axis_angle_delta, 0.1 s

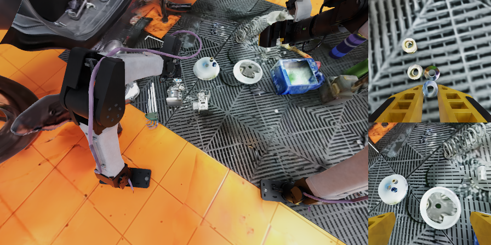R 518 -208 191, 55 35 -76, 33 -93 -18, 93. L 505 179 12, 54 5 -84, 7 -100 -1, 17. Camera 73 59 560, 29 6 -95, 8 -100 -4

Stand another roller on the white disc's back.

right position: 0.0 0.0 0.0; rotation: 0.45 -0.50 -0.74 0.1; gripper: 9.3
left position: 0.1 -0.1 0.5; rotation: -1.00 -0.08 -0.01 0.4; gripper: 1.1
